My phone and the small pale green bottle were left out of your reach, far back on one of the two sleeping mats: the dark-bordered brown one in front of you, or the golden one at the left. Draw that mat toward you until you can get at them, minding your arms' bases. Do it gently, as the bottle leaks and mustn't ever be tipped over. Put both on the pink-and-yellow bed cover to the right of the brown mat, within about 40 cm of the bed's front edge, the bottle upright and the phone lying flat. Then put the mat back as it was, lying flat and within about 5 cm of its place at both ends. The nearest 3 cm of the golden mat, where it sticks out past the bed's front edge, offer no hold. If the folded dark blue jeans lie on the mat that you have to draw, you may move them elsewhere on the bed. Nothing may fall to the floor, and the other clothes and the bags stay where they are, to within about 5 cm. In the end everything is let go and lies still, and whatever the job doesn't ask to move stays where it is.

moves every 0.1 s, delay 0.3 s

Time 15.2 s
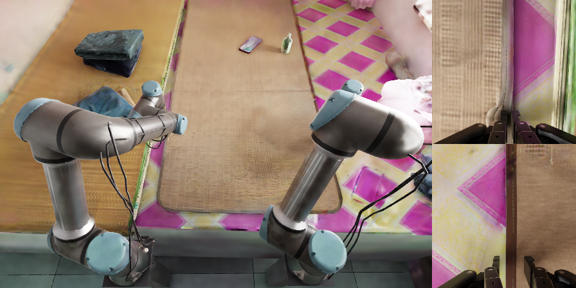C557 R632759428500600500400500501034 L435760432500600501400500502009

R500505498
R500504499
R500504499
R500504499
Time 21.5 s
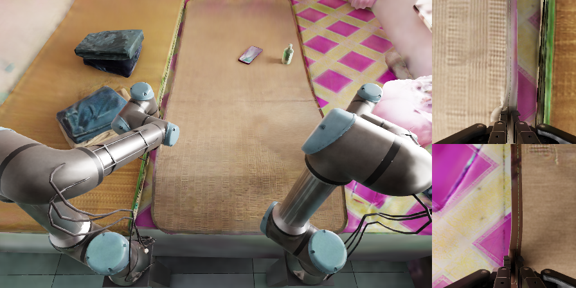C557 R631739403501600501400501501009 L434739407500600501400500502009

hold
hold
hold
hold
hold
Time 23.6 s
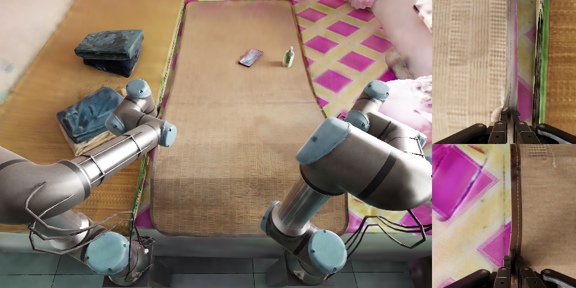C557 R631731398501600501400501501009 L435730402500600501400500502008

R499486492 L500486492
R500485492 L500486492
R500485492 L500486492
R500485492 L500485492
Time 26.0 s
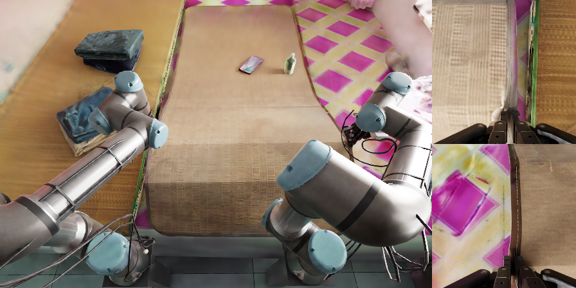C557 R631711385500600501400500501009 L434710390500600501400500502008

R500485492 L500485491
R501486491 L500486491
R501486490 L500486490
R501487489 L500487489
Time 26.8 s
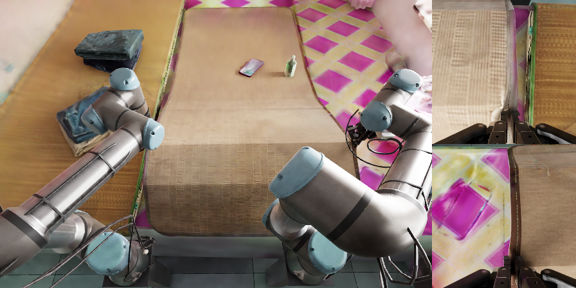C557 R631705381501600501400501501009 L434704385500600500400500502008

R500495493 L500495493
R500496493 L500496493
R500497494 L500497494
R499498494 L500497494
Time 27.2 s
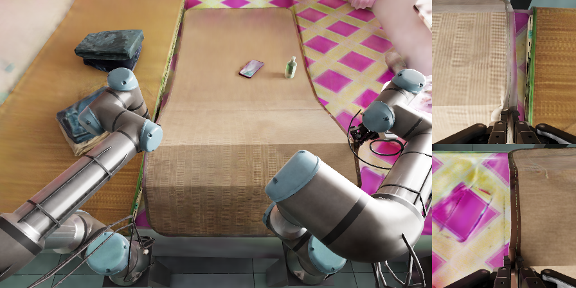C557 R631702379501600501400501501009 L434702383500600501400500502008

R499498495 L500497495
R499498495 L500498495
R499498496 L500498496
R500499497 L500498496
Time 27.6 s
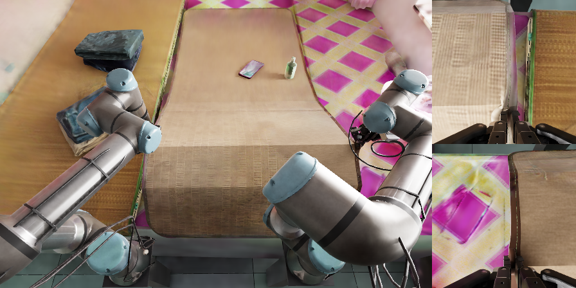C557 R631702377501600501400501501009 L434701381500600501400500502008

R500499497 L500499496
R500499497 L499499496
R500499496 L499499496
R500499496 L499499496
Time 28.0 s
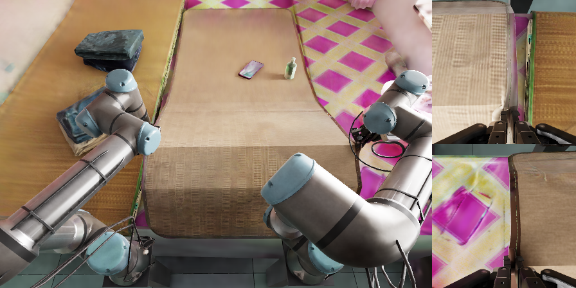C557 R631701376501600501400501501009 L434701380500600501400500502008

R499499496 L500499496
R499499496 L500499496
R499499496 L500499496
R500499497 L500499497
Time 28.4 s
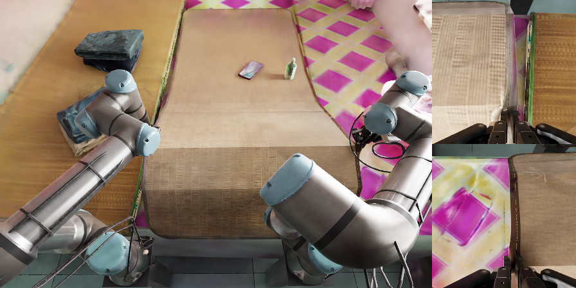C557 R631701375501600501400501501009 L434700379500600501400500502008

R500500498 L500499498
hold
hold
hold
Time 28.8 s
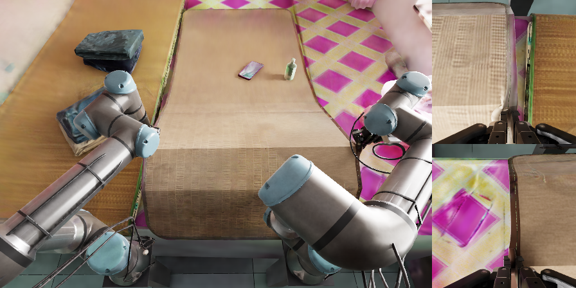C557 R631701374501600501400501501009 L434700378500600501400500502008

hold
hold
hold
R500500499497500500492 L500500499497500500492
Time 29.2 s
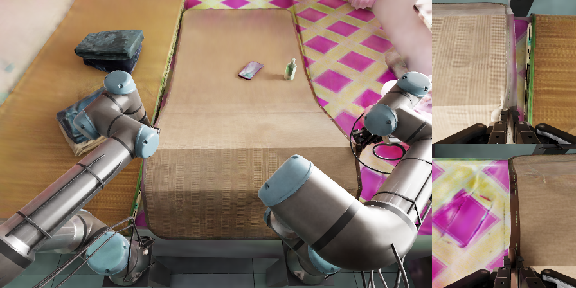C557 R631701374501600501400501501009 L434700378500600501400500502008

R500501498495500500492 L500501498495500500492
R500501497493500500492 L500501498493500500492
R500501497492500500492 L500502497492500500492
R500502497491500500492 L500502497491500500492
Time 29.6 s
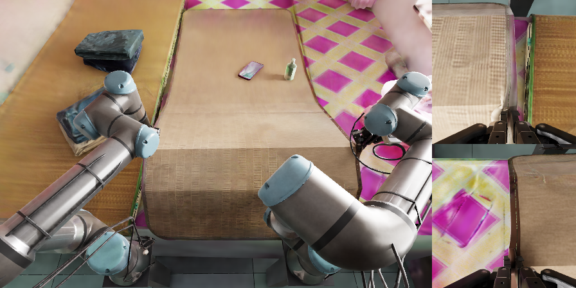C557 R631701374501600501400501501009 L434700378500600501400500502008

R500502497491500500492 L500502497491500500492
R500501497493500500492 L500502497493500500492
R501501497493500500492 L500502497493500499492
R501501497493500500492 L500502497493500499492
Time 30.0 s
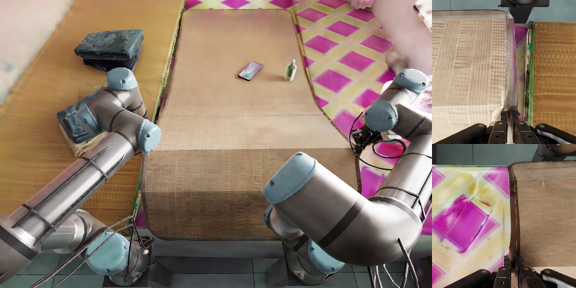C557 R631701373500600495400501501009 L434700377500600495400500502008

R501501497492500500492 L500502497492500500492
R501502497491500500492 L500502497491500500492
R500502497491500500492 L500502497491500500492
R500502497491500500492 L500502497491500500492
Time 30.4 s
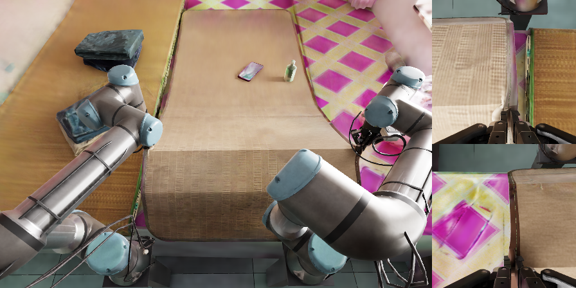C557 R631702372500599488400500501009 L434701376500599488400500502008

R500502496491500500492 L500502496491500500492
R500502496491500499492 L500502496491500500492
R501501496491500499492 L500502496491499500492
R501501497493500499492 L500502497493499500492
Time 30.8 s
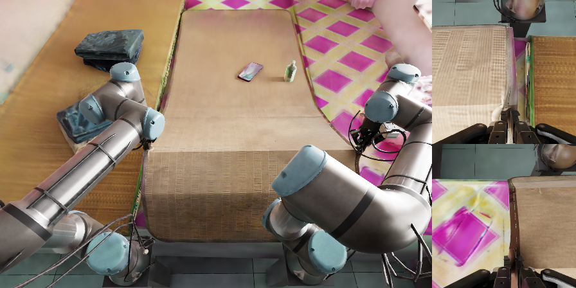C557 R631702371500598481400500501009 L434701375500598480400500502008

R501501497492500500492 L500502497493499500492
R501501497492500500492 L500502497492500500492
R501501497492500500492 L500502497492500500492
R500501498493500500492 L500502498493500500493
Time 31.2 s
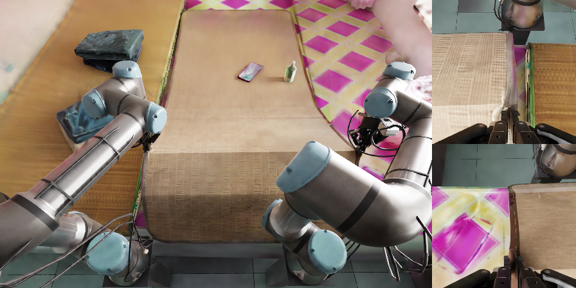C557 R631703370500597474400501501009 L434702374500597474400500502007

R501500499496500499492 L500501499495500500495
R500500500500500500492 L500500500500500500500
R500500500500500500491 L500500500500500500500
hold
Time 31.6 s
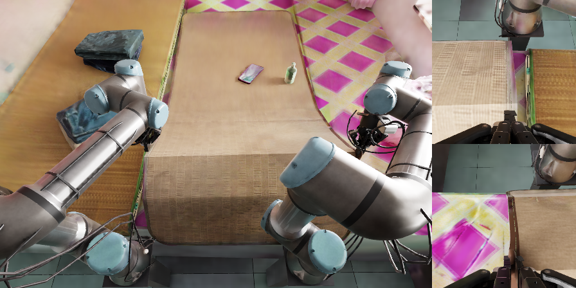C557 R631704369500595468400500501009 L434702374500595468400500502000

hold
hold
hold
hold
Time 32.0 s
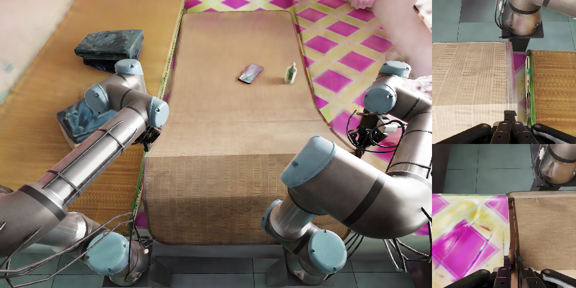C557 R631704369500594467400500501009 L434702374500595467400500502000

hold
R500500500 L500501499500500500530
R500501500 L500501498501500500530
R500502499 L500501498501500500530
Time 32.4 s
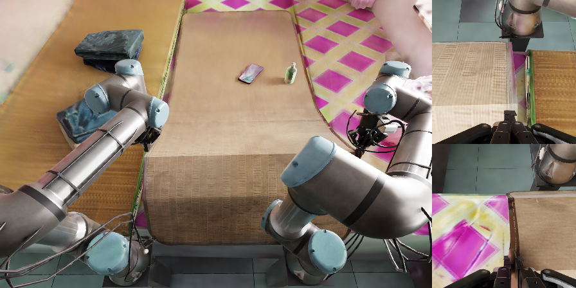C557 R631704369500594467400500501009 L434702374500595467400500502000

R500502499 L500502497502500500530
R500503499 L500502497502500500523
R500503499 L500502497502500500509
R500503498 L500502497
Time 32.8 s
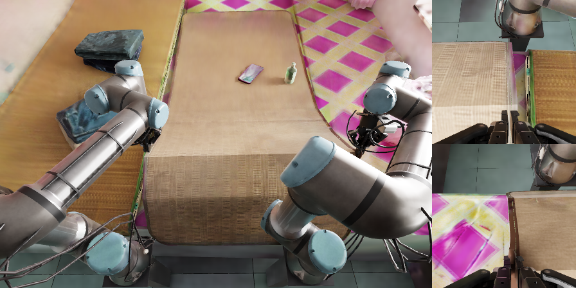C557 R631704369500594467400500501009 L434703373500595468400500502013

R500502498 L500501497502500500500
R500502498 L500502497
R500502498 L500502497502500500500
R501502499 L500502497
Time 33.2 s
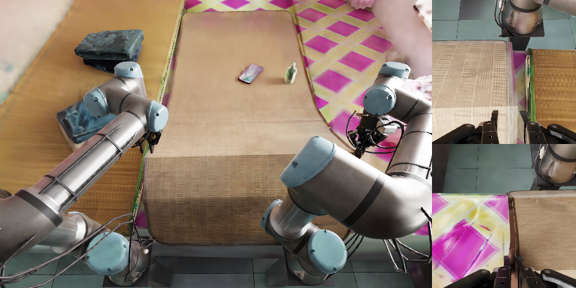C557 R631704369500594467400500501009 L434703372500595469400500502030

R501503499 L500502497502500500500
R501503499 L500502497
R501503498 L500502497503500500500
R500503498 L500502497
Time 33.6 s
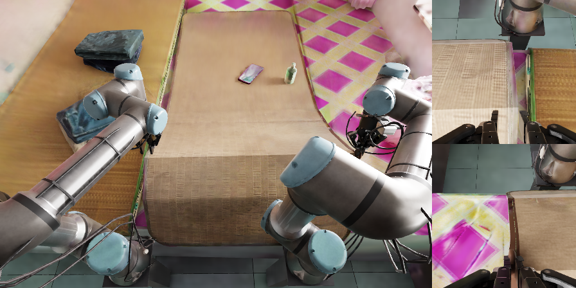C557 R631705369500594467400500501009 L434704372500596471400500502030

R500503498 L500501497
R500502498 L500501497
R500502498 L500501497502500500500
R501502498 L500502497
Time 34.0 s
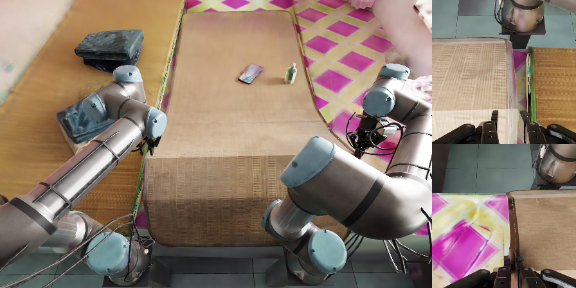C557 R631705369500595467400500501009 L434704371500596472400500502030

R501503498 L500502497502500500500
R501503498 L500502497
R501503498 L500502497503500500500
R501503498 L500502497
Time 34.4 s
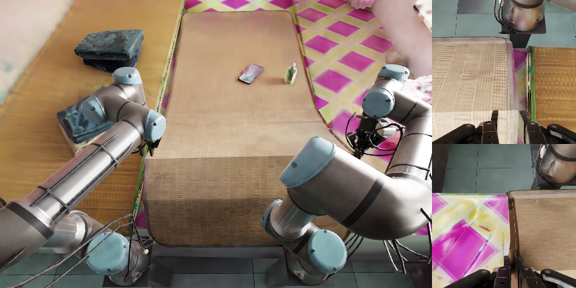C557 R631706368500595467400500501009 L434704370500596474400500502030

R500502499 L500502498
R500502499 L500502497
R500502499 L500502497502500500500
R500502499 L500502497
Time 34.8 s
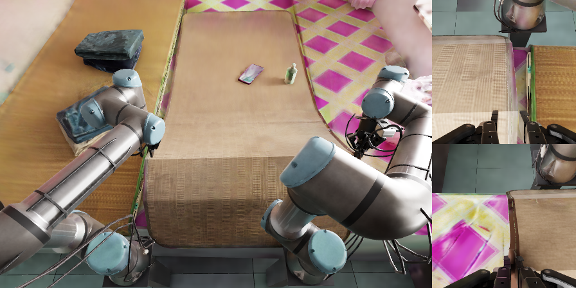C557 R631707368500595467400500501009 L434705370500597475400500502030

R500502498 L500502497502500500500
R501502498 L500502497
R501502498 L500502497502500500500
R501502499 L500502497503500500500
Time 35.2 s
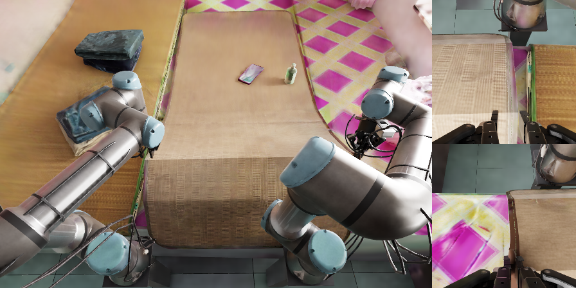C557 R631707368500594467400500501009 L434706369500597477400500502030

R501502499 L500501497
R500502499 L500501497
R500502499 L500501497
R500502499 L500502497502500500500
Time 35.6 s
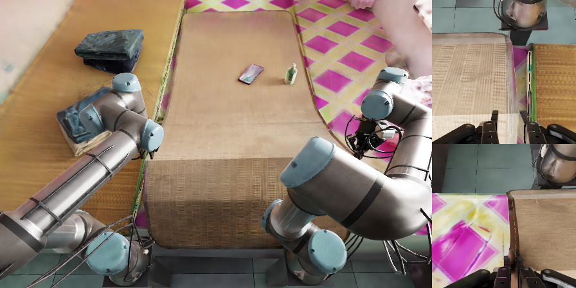C557 R631708367500594467400500501009 L434706368500598479400500502030

R500502499 L500502497
R500502499 L500502497
R500503499 L500502497502500500500
R500503498 L500502497
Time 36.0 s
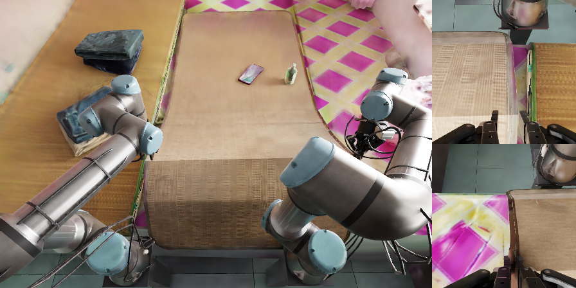C557 R631709367500594467400500501009 L434706367500598481400500502030

R501502499 L500502497502500500500
R501502499 L500502497
R501502499 L500502497502500500500
R501502499 L500502497503500500500
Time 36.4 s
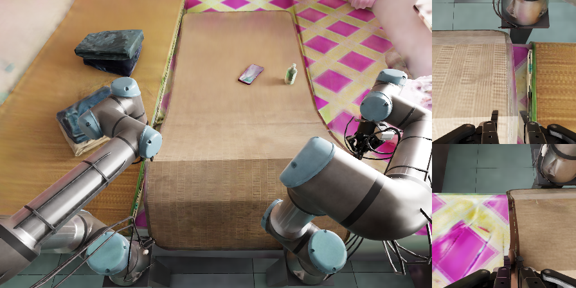C557 R631709367500594467400500501009 L434707367500598482400500502030

R500502499 L500502497
R500502498 L500502497
R500502498 L500502497502500500500
R500502498 L500502497
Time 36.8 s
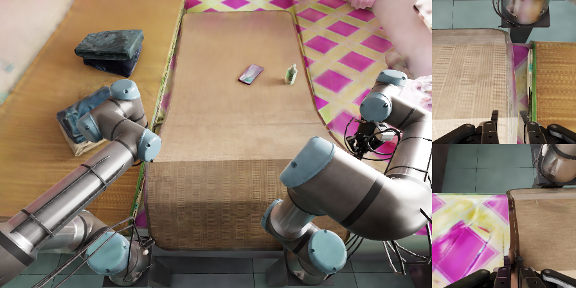C557 R631710367500594467400500501009 L434708366500599484400500502030

R500502499 L500501498502500500500
R501502499 L500501498
R501502499 L500501497502500500500
R501502499 L500502497
